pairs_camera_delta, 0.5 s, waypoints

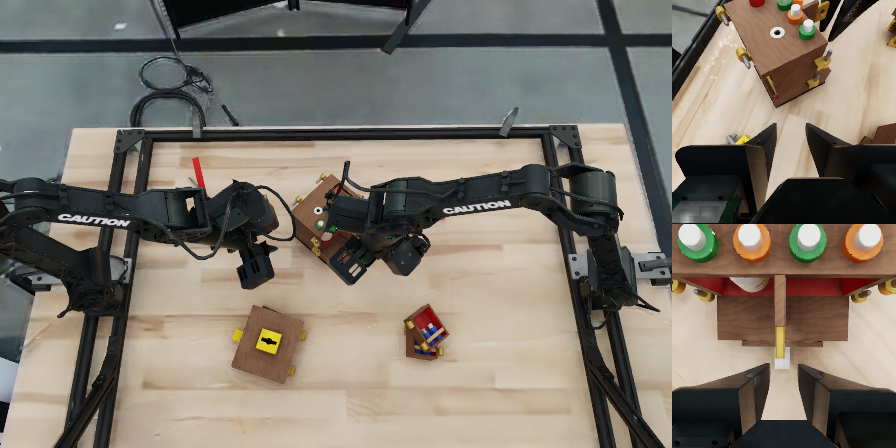R 53 41 1036, -19 25 95, 68 -67 31, 22. L -126 30 1025, 51 15 85, 33 87 -35, 33. Camera 1022, -1 -42 -91

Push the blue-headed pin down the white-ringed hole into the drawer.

R: grip=+1 | L: position x=-37 y=-27 z=+17 rotation rx=+5.3 ry=-13.9 rz=+31.8 grip=-1
